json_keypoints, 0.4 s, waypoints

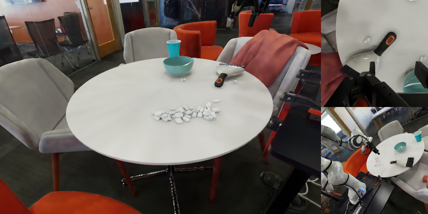R 426 -40 265, 14 -18 -97, 66 75 -4, 63. Camera 184 625 371, 60 -58 -55, -73 -68 -7
{"arm": {"points": [409.5, -18.8, 381.6, 398.8, -71.4, 266.6, 453.4, -9.1, 262.9]}}

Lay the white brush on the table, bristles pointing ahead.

{"arm": {"points": [486.5, -84.6, 234.1, 454.4, -121.2, 116.8, 533.2, -96.1, 116.6]}}
